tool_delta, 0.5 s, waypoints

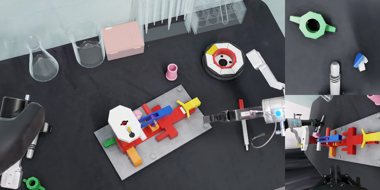R 162 953 394, -90 43 3, 42 84 34, 4. L -292 1070 418, -7 96 27, -99 -11 12, 20. Camera 1089, 0 90 44, 100 0 0

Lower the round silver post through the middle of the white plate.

R500500500500500500501 L487505455500500500480
